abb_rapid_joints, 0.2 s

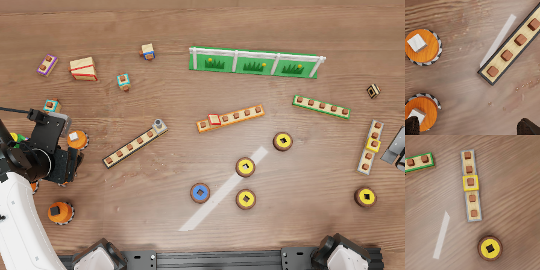R joints -34 59 77 -80 -3 -2, 188 -369 287, 44 -28 -85, -53 -85 0, 93. L joints 33 69 60 -65 22 45, 235 330 181, 44 -18 -88, -28 -96 6, 59. Camera 20 38 903, 33 -1 -94, -2 -100 0
T_ROB_R: MoveAbsJ [-33.8,58.7,77.5,-79.6,-3.4,-1.5], vmax, fine, tool0;
T_ROB_R: g_MoveTo 93.4;
T_ROB_L: MoveAbsJ [33.1,68.7,60.1,-65.4,21.9,45.4], vmax, fine, tool0;
T_ROB_L: g_MoveTo 58.5;

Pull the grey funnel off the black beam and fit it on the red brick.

T_ROB_L: MoveAbsJ [31.3,72.9,56.1,-61.4,29.3,58.1], vmax, fine, tool0;
T_ROB_L: g_MoveTo 57.5;
